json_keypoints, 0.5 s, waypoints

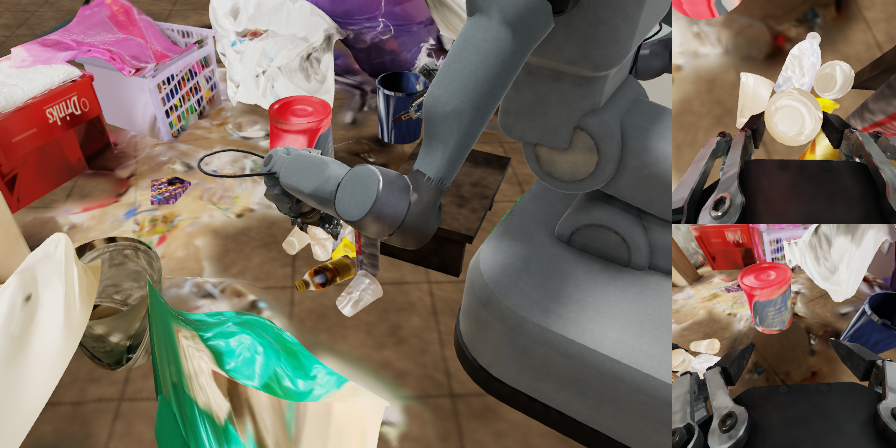R 415 -220 212, 80 10 -60, 13 -99 1, 101. L 409 116 50, 12 -49 -87, -97 -25 1, 65. Camera -255 994 928, 46 -65 -61, -81 -58 0
{"right": {"points": [319.8, -232.5, 284.0, 407.1, -160.3, 211.7, 423.2, -280.7, 212.9]}, "left": {"points": [394.4, 174.7, 154.1, 367.5, 105.5, 50.6, 450.0, 127.1, 49.9]}}

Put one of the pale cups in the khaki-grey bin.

{"left": {"points": [397.2, 193.6, 241.5, 379.2, 129.9, 132.9, 460.7, 149.1, 140.7]}}
